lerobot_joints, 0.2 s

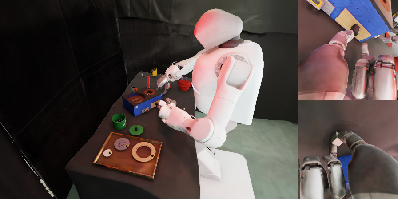R joints 43 -55 24 104 -119 23 -26, 417 -177 15, 0 0 -100, -100 -6 0, 15, tips -41 -83 195, -40 -106 195, -24 -78 95, -3 -79 90, 15 -86 80. L joints 24 -44 33 98 97 -37 -15, 372 17 55, 81 -56 -18, -57 -82 0, 27, tips -47 77 195, -46 113 195, -26 77 97, -6 78 92, 12 85 81. Camera 159 968 784, 24 -78 -58, -95 -30 0
{"right_j1.pos": 43.3, "right_j2.pos": -54.8, "right_j3.pos": 24.2, "right_j4.pos": 103.5, "right_j5.pos": -118.7, "right_j6.pos": 23.1, "right_j7.pos": -25.7, "right_grip.pos": 16, "right_thumb_x.pos": -41.5, "right_thumb_y.pos": -82.5, "right_thumb_z.pos": 195.0, "right_index_x.pos": -40.4, "right_index_y.pos": -105.7, "right_index_z.pos": 194.9, "right_middle_x.pos": -24.3, "right_middle_y.pos": -77.8, "right_middle_z.pos": 95.4, "right_ring_x.pos": -2.8, "right_ring_y.pos": -79.0, "right_ring_z.pos": 90.2, "right_little_x.pos": 14.7, "right_little_y.pos": -86.1, "right_little_z.pos": 80.1, "left_j1.pos": 24.1, "left_j2.pos": -43.7, "left_j3.pos": 33.4, "left_j4.pos": 98.3, "left_j5.pos": 97.0, "left_j6.pos": -37.4, "left_j7.pos": -15.3, "left_grip.pos": 29, "left_thumb_x.pos": -47.0, "left_thumb_y.pos": 76.5, "left_thumb_z.pos": 195.3, "left_index_x.pos": -45.8, "left_index_y.pos": 112.7, "left_index_z.pos": 195.0, "left_middle_x.pos": -26.4, "left_middle_y.pos": 77.3, "left_middle_z.pos": 97.4, "left_ring_x.pos": -5.5, "left_ring_y.pos": 78.5, "left_ring_z.pos": 91.8, "left_little_x.pos": 12.5, "left_little_y.pos": 85.1, "left_little_z.pos": 81.2}

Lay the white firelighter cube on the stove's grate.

{"right_j1.pos": 43.5, "right_j2.pos": -55.1, "right_j3.pos": 24.4, "right_j4.pos": 104.2, "right_j5.pos": -118.2, "right_j6.pos": 23.6, "right_j7.pos": -25.9, "right_grip.pos": 0, "right_thumb_x.pos": -41.5, "right_thumb_y.pos": -82.5, "right_thumb_z.pos": 195.0, "right_index_x.pos": -40.4, "right_index_y.pos": -105.7, "right_index_z.pos": 194.9, "right_middle_x.pos": -24.3, "right_middle_y.pos": -77.8, "right_middle_z.pos": 95.4, "right_ring_x.pos": -2.8, "right_ring_y.pos": -79.1, "right_ring_z.pos": 90.1, "right_little_x.pos": 14.7, "right_little_y.pos": -86.1, "right_little_z.pos": 80.1, "left_j1.pos": 24.1, "left_j2.pos": -43.7, "left_j3.pos": 33.4, "left_j4.pos": 98.3, "left_j5.pos": 97.0, "left_j6.pos": -37.4, "left_j7.pos": -15.3, "left_grip.pos": 32, "left_thumb_x.pos": -46.6, "left_thumb_y.pos": 77.3, "left_thumb_z.pos": 195.0, "left_index_x.pos": -45.8, "left_index_y.pos": 112.6, "left_index_z.pos": 195.0, "left_middle_x.pos": -26.4, "left_middle_y.pos": 77.3, "left_middle_z.pos": 97.4, "left_ring_x.pos": -5.6, "left_ring_y.pos": 78.5, "left_ring_z.pos": 91.7, "left_little_x.pos": 12.5, "left_little_y.pos": 85.1, "left_little_z.pos": 81.2}
